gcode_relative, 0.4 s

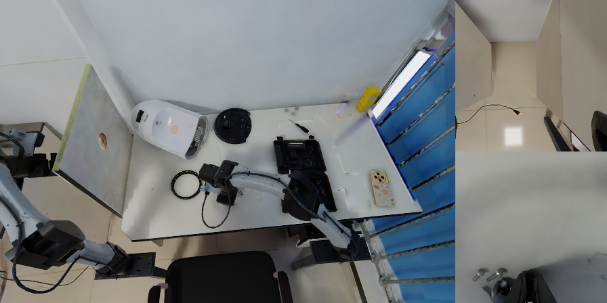R 224 4 16, -1 -3 -100, 94 -33 0, 8. L 273 568 300, 47 -1 -88, 0 -100 1, 98. Camera -102 15 956, 51 -2 -86, -6 -100 -1

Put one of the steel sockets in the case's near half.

T1 G91 G1 X4.8 Y-12.3 Z65.7 A0.2 B-0.2 C1.5 S5.1
